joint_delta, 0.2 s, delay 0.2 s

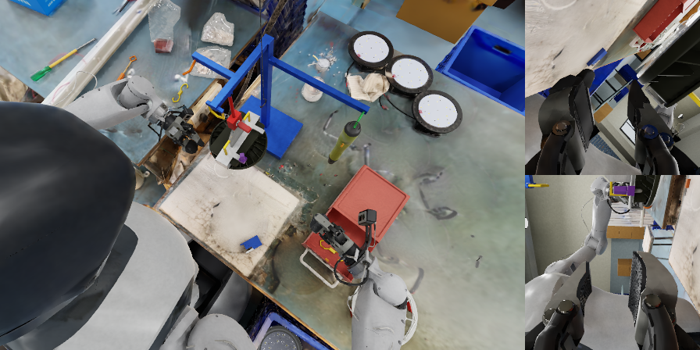R joints -52 -12 33 -83 80 -29 74, 372 -278 248, 22 98 1, 4 0 -100, 31. L joints 63 -33 -58 -95 -47 40 -59, 367 186 154, 3 -82 -56, 64 -42 65, 24. Camera 190 -218 992, 25 18 -95, 58 -81 0

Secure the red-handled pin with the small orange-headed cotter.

R500500500500500500500501 L312462662562791384399499
